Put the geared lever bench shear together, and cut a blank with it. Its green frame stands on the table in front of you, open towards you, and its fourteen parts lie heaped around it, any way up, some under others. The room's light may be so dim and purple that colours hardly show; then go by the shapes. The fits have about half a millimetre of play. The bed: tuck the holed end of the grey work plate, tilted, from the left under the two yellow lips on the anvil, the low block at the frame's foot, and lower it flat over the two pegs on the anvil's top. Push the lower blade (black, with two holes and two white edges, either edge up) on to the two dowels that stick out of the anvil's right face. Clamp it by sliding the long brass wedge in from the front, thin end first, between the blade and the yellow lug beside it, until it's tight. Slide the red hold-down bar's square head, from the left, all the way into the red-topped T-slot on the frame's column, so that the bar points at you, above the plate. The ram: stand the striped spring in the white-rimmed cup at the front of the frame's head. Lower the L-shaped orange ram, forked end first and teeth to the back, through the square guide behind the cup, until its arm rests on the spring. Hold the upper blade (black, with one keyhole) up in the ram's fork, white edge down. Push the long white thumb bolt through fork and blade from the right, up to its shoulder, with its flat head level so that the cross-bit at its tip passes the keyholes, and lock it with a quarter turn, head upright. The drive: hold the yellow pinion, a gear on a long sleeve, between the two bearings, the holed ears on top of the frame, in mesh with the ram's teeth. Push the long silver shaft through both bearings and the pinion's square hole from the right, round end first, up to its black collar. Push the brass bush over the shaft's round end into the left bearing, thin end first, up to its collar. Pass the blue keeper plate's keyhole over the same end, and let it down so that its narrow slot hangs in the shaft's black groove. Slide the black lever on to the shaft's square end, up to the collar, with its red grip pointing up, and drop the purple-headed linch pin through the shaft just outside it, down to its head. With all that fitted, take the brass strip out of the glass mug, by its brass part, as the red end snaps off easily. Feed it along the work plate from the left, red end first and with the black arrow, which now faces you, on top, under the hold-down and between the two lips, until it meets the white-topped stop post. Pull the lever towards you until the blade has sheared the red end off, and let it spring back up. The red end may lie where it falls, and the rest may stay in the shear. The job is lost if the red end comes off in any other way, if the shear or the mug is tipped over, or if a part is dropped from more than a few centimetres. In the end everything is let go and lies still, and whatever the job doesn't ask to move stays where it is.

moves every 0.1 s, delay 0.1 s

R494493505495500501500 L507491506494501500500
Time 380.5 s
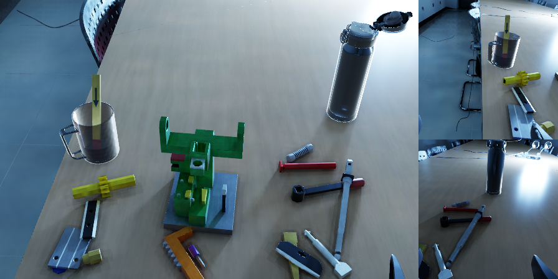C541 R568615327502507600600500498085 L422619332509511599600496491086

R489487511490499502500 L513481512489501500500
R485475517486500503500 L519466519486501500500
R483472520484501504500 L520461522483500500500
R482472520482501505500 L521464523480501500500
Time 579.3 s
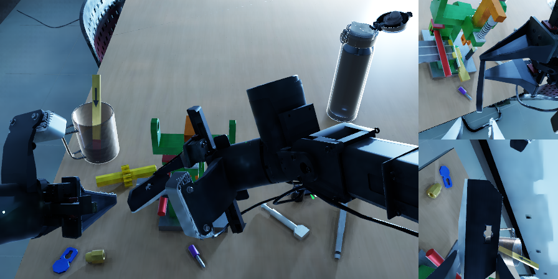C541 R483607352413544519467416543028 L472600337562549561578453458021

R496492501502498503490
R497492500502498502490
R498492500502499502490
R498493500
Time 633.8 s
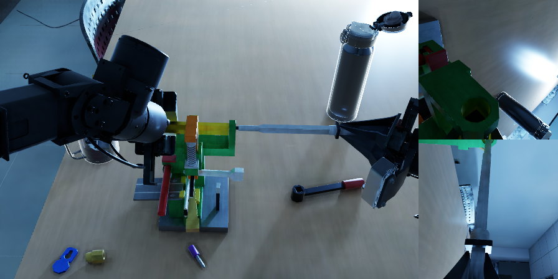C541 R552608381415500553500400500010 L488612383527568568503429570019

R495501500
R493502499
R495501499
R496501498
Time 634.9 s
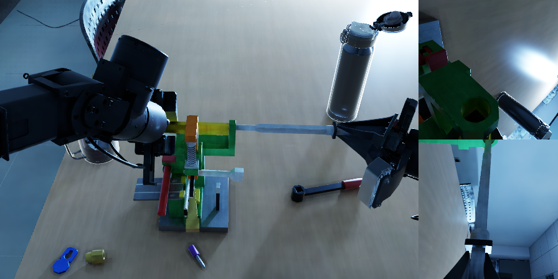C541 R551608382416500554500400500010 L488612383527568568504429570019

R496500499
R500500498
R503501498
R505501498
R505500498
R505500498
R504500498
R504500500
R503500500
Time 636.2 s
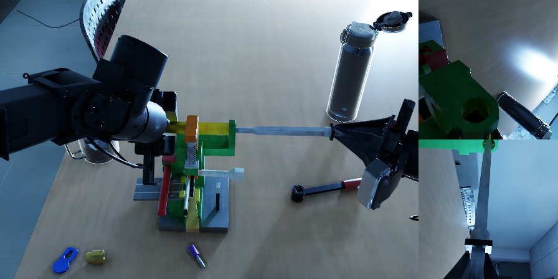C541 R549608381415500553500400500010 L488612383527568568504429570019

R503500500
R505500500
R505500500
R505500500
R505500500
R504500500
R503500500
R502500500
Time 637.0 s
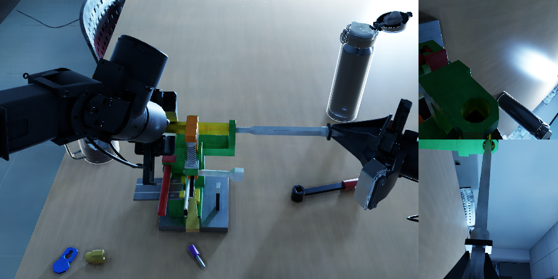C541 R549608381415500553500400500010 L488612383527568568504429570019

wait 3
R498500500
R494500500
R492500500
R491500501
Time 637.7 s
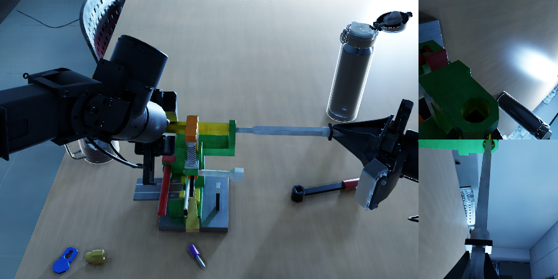C541 R548608381415500553500400501010 L488612383527568568504429570019

R491500501
R491500501
R491500501
R491500501
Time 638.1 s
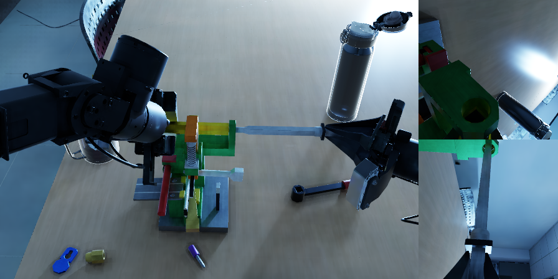C541 R545608381415500553500400500010 L488612383527568568504429570019

R491500501
R491500501
R490500500
R490500500
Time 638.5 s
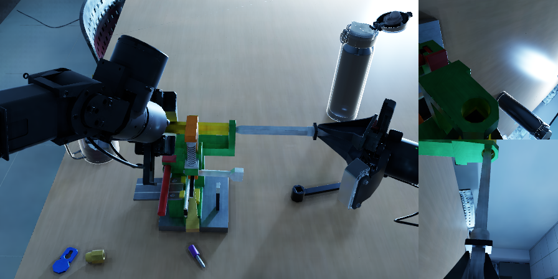C541 R543608381415500553500400500010 L488612383527568568504429570019

R490500501
R491500501
R491500500
R490500500
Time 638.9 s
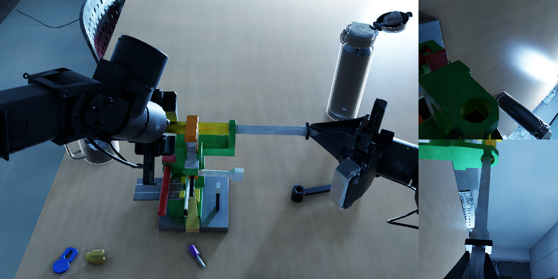C541 R540608381416500554500400500010 L488612383527568568504429570019

R490500500
R490500500
R490500501
R490500501
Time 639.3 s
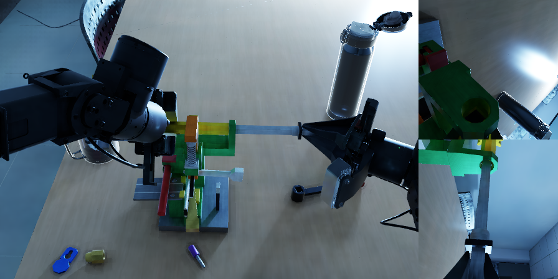C541 R537608381416500553500400500010 L488612383527568568504429570019

R491501501499500501491
R491501501
R491500500
R490500501
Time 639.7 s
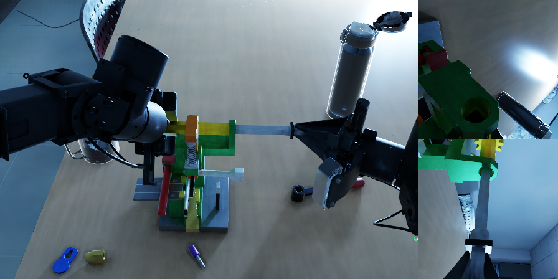C541 R534608382415500553500400501010 L488612383527568568504429570019

R490500501
R491500501
R491500501
R491500501
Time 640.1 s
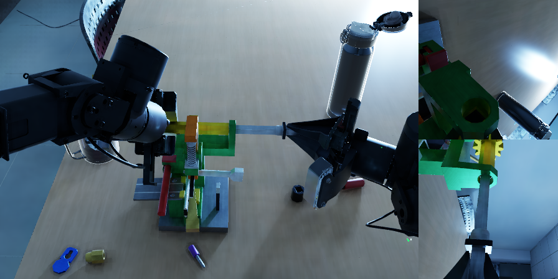C541 R531608382415500553501400501010 L488612383527568568504429570019

R490500501
R491500501
R490500501
R490500501
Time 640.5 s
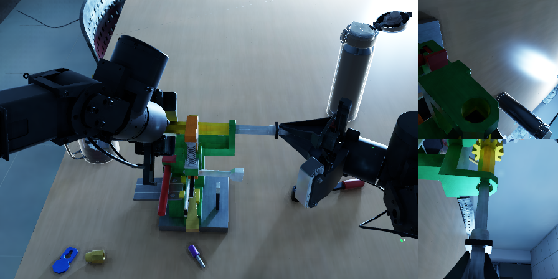C541 R528608382416500554501400501010 L488612383527568568504429570019

R490500501
R490500501
R491500501
R491500501
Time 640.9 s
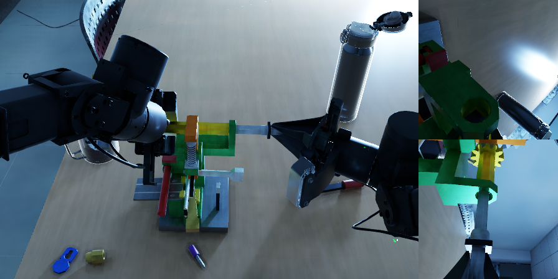C541 R525608382416500554501400501010 L488612383527568568504429570019

R490500501
R489500501
R490500501
R490500501
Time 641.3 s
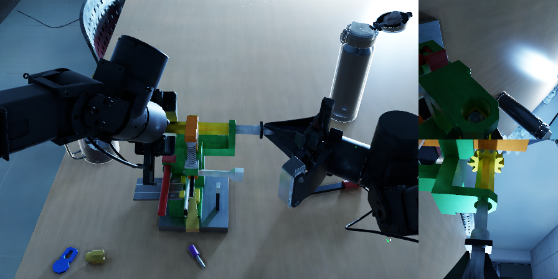C541 R522608382416500554500400501010 L488612383527568568504429570019

R490500501
R490500501
R490500501
R490500501
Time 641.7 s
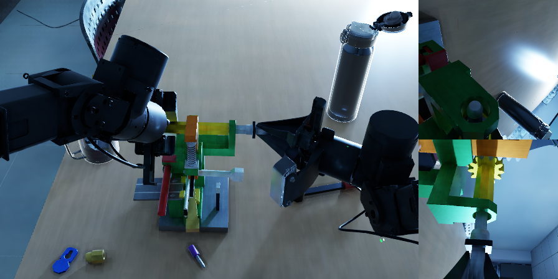C541 R519608382416500554500400501010 L488612383527568568504429570019

R492500501
R495500501
R497500501
R497500501
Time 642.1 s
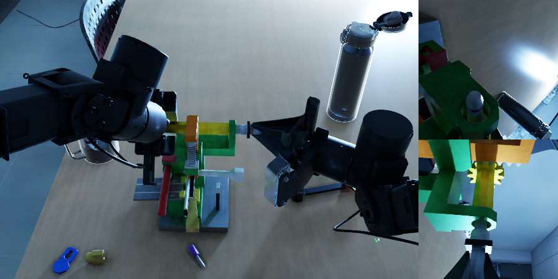C541 R518608382416500554500400501010 L488612383527568568504429570019

R497500501
R498500500
hold
hold
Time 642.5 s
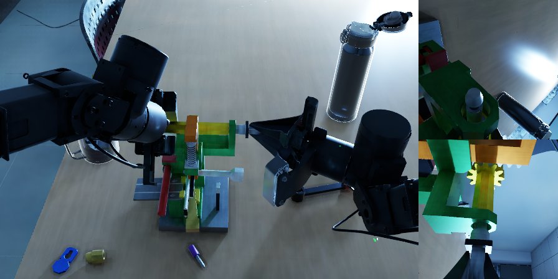C541 R517608382416500553500400501010 L488612383527568568504429570019

R497500500
R494500501
R492500501
R493500500499499500491
R492500500
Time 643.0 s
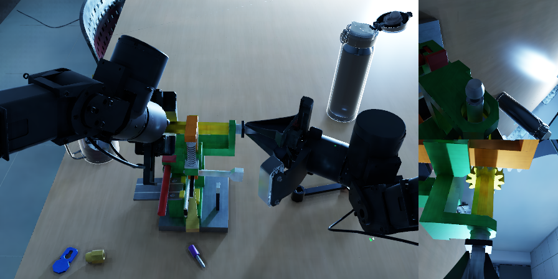C541 R515608382415500553500400501010 L487612383527568568503429570019

R490500500
R492500500
R496500500
R498501499
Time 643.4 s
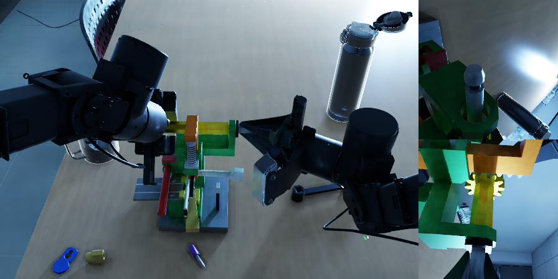C541 R513608383415501553500400502010 L487612384527568568503429570019

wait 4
L501501499
L502501498
L502500499
L502500499
L502501499500501500514
L502501499500501500509
L503500498500501499507
L510501495499504498500
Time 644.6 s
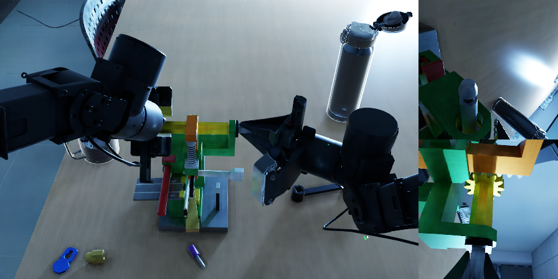C541 R513608383415501553500400502010 L485612385524568569502428569028

L510501495499504498500
L508501496499503498500
L502496492
L497490488
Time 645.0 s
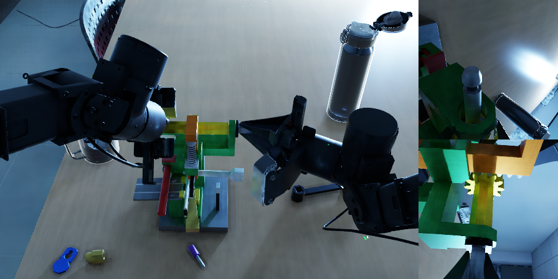C541 R513608383415501553500400502010 L487611383526568568503429570028

L494484482499500500500
L492482479498499501500
L489490476493497504500
L486497475488495506500
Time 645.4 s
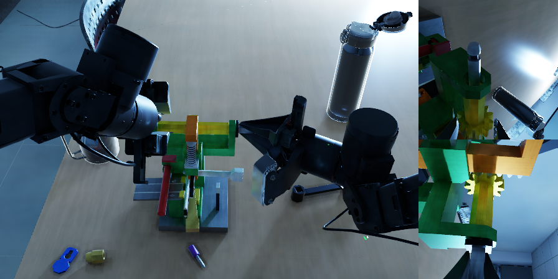C541 R513608383415501553500400502010 L485605377527568568503429570028

L483504473484493508500
L481507471482492510500
L479513471481492511506
L479520472480492512506
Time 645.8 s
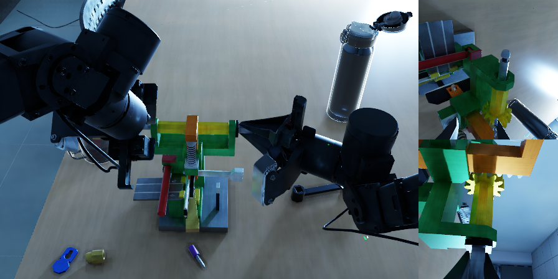C541 R513608383415501553500400502010 L479604367514582555503444583029

L478526474480491512500
L478528475480491512500
L478531477481491512500
L478534479481492512500
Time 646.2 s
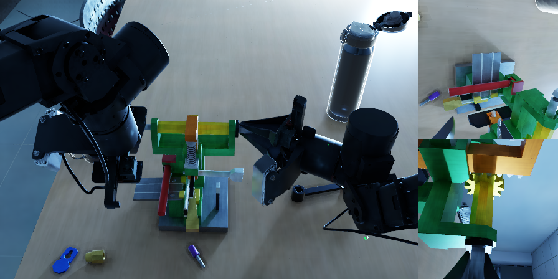C541 R513608383415501553500400502010 L473611359500593538502462593033

L479537482481492511500
L480538484482492510500
L487524488488495507500
L489523489490496506500
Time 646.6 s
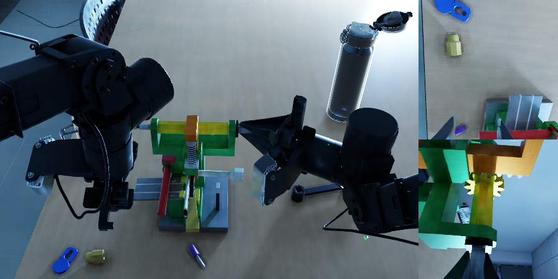C541 R513608383415501553500400502010 L466624354485597517497483598033

L489524490490496506500
L490523491490496505500
L491519492491496505500
L492516493492497504500
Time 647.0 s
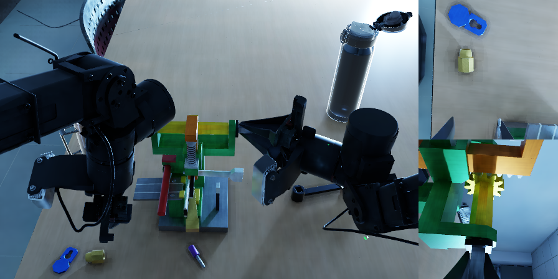C541 R513608383415501553500400502010 L464630353481598509494490599033

L492517493493497504500
L493513494494498504500
L494511494495498503500
L494511495495498503500
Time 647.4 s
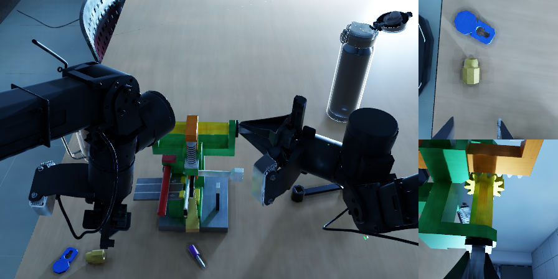C541 R513608383415501553500400502010 L462635352478597504492495600033

L494510495495498503500
L494511495495498503500
L495510494495498503500
L495509495496498503500
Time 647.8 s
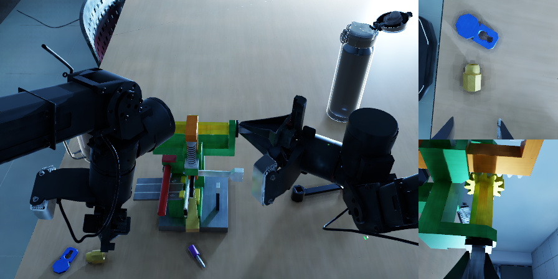C541 R513608383415501553500400502010 L462637352476597501491497600033

L496506495496499502500
L496504495497499502500
L496503495497499502500
L496503495497499502500
L496503495497499502500
L497503495497499502500
L497502496497499501500
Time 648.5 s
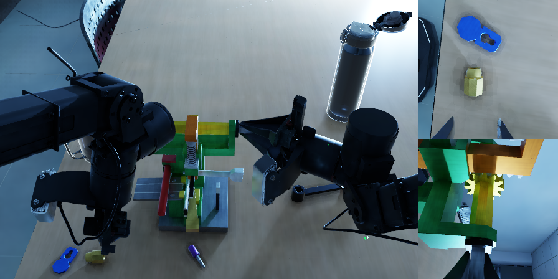C541 R513608383415501553500400502010 L461639351475597499490499600033

L498501497
hold
hold
hold
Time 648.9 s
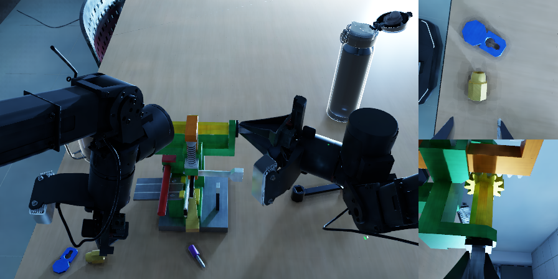C541 R513608383415501553500400502010 L460639350475597497490500599033

L497510499500501500500
L495517498
L496515500
L498510502
L498509502503501500500
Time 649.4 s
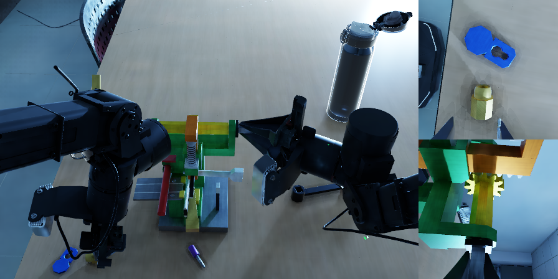C541 R513608383415501553500400502010 L459645349474596495489502599033

L497509502
L498507503
L499503504
L498502503
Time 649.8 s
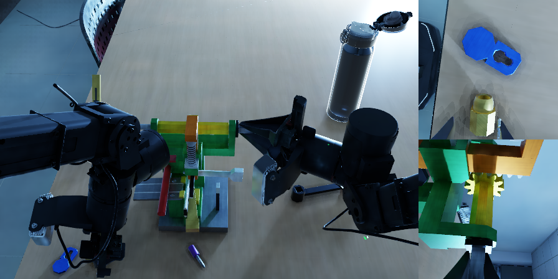C541 R513608383415501553500400502010 L458649348474596496489501599033

L497504503
L497505502
L497505503
L498502503
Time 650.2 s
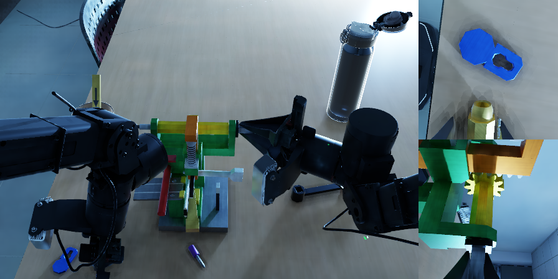C541 R513608383415501553500400502010 L457651348474596496489501599033

L499499503
L499499503502501500467
L499499503501501500467
L500499502501501500480
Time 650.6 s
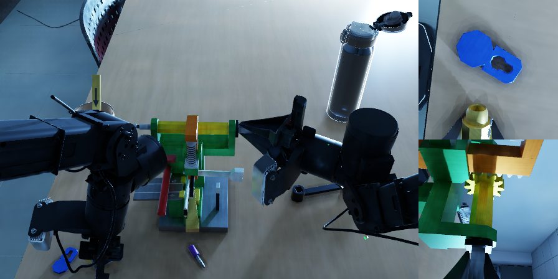C541 R513608383415501553500400502010 L457651349473596497490500599019

L500499502501501500482
L500499502501500500482
L500499502501500500482
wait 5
L500487500
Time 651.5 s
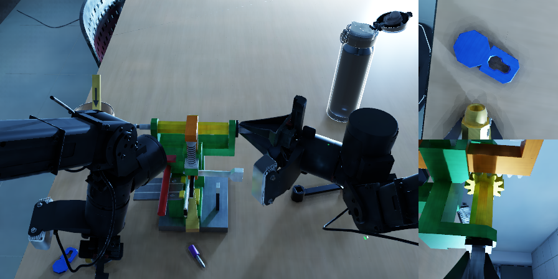C541 R513608383415501553500400502010 L457651349473596498490500600019

L500474499
L498470499499504499490
L495475498497508499490
L494485499496513498490
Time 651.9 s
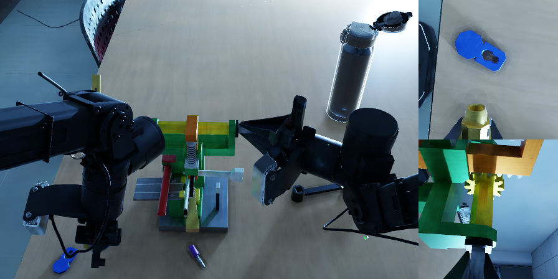C541 R513608383415501553500400502010 L457642350475597500494499600019

L495491500495516497490
L496494502495520496490
L497494502496522496490
L497493504497523496490
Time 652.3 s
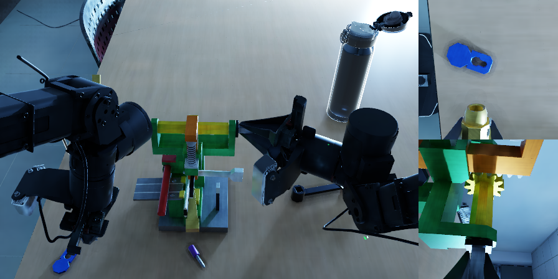C541 R513608383415501553500400502010 L454639352479598501516503599019

L498494504497523496490
L498495504497524496490
L499494504497524495490
L499494505498524496490
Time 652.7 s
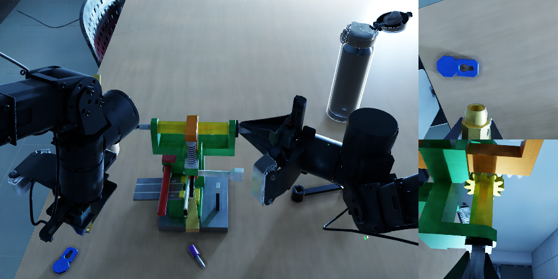C541 R513608383415501553500400502010 L453636354484599503543504590019

L499494505498524496490
L500493506499524496490
L501492506500523496490
L501493507500523496490
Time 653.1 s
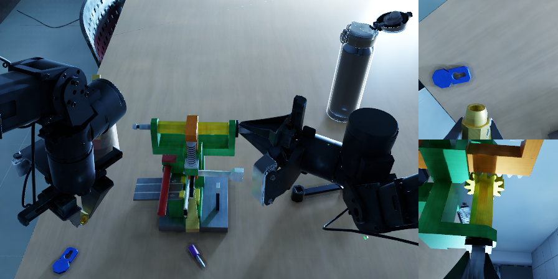C541 R513608383415501553500400502010 L452634356488599505567504574019

L501493507500524496490
L501493507501524497490
L501492507502524497490
L503492508502524497490
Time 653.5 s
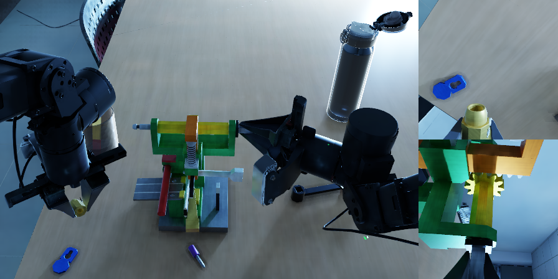C541 R513608383415501553500400502010 L451632358493599507583502555019

L503492508502524497490
L503492508502524497490
L503492508503524497490
L503492508503524498490
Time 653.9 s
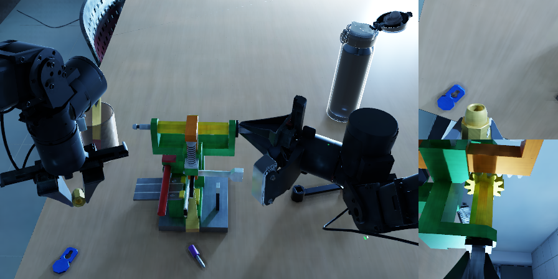C541 R513608383415501553500400502010 L451629361498599510596499529019

L503492508503524498490
L504492509504523498490
L504493509504523498490
L505493509505523498490
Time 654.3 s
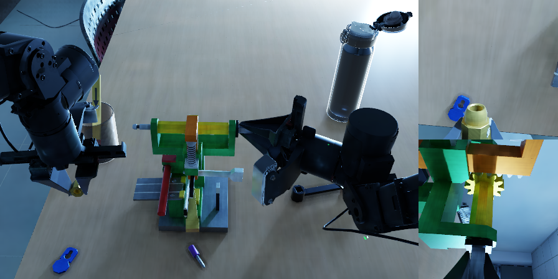C541 R513608383415501553500400502010 L451626364503599514600498498019

L505492509505524498490
L506492510505524499490
L506491510505524499490
L506493510505523499490
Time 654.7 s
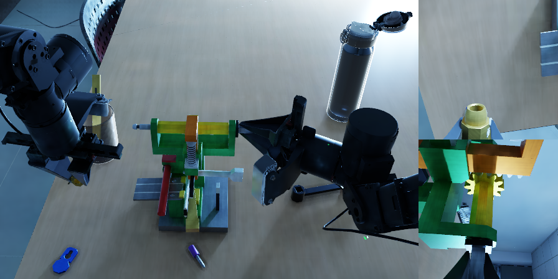C541 R513608383415501553500400502010 L452623368508598519595498470019

L506495509505523499490
L507496510506523500490
L508495511506524500490
L508494511506524500490
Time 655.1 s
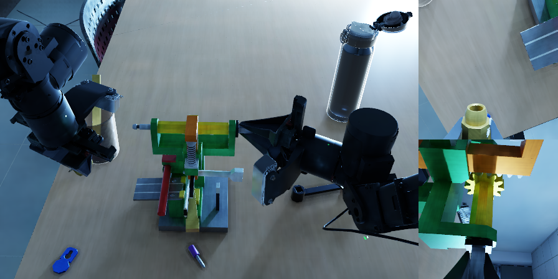C541 R513608383415501553500400502010 L453621371512597522583502445019

L508495510506523500490
L508495510507523500490
L509494511507523500490
L509494512508523501490
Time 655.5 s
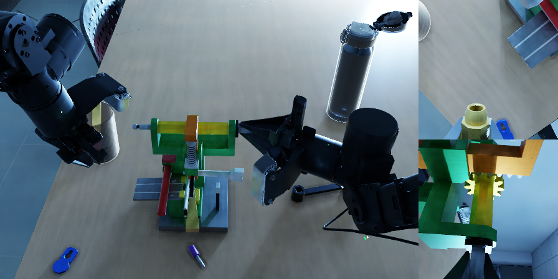C541 R513608383415501553500400502010 L454618374516595525565509425019

L510494511508523501490
L510495511508523501490
L510494512508523501490
L510494512508522502490
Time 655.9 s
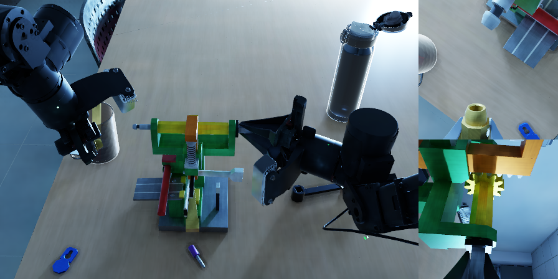C541 R513608383415501553500400502010 L456616377520594529542519411019

L511494512508522502490
L512494511509522502490
L513494511509523502490
L513494511509522502490
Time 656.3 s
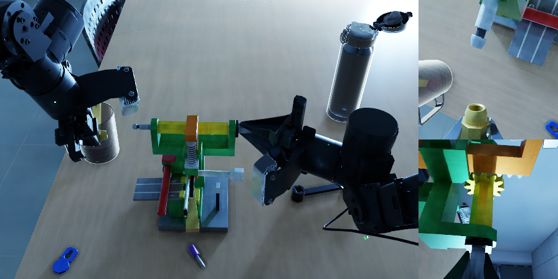C541 R513608383415501553500400502010 L458614380522592532520528406019

L514495510508521502490
L512497507505514500490
L513499504503508499490
L514499503502505498490
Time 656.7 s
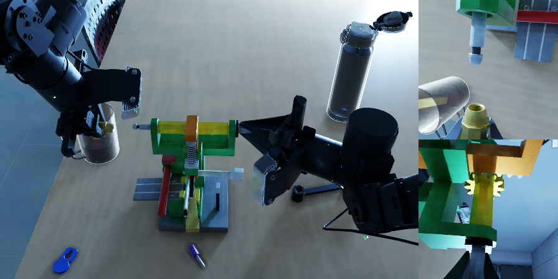C541 R513608383415501553500400502010 L460612383525590534500536407019

L515499503502504498490
L514500503502503498490
L514500503501503498490
L512500503501503499490
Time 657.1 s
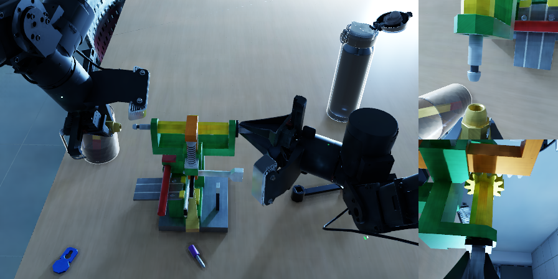C541 R513608383415501553500400502010 L464611383527590535497537407019

L508501502
L505501501
L505501501
L505501501
